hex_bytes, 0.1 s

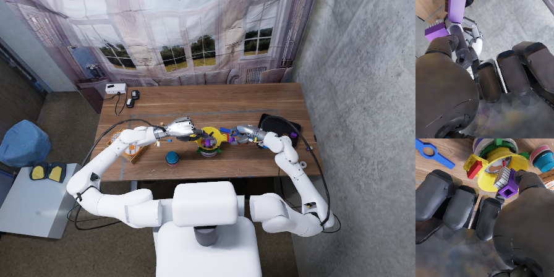R 118 1081 543, -49 85 -19, 16 -13 -98, 18, tips -47 -153 229, -47 -180 231, -17 -148 130, 6 -146 128, 25 -145 122. L -41 989 526, 58 73 36, 65 -68 34, 16, tips -75 153 217, -77 178 218, -37 148 124, -17 150 123, 3 155 118. Camera 1335, -1 89 46, 100 1 0

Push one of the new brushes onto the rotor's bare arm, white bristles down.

7617F07AF7BF79E7A7FFF800800800800800800800800800800800800800800800800800800800800800FFF800800800800800800800800800800800800800800800
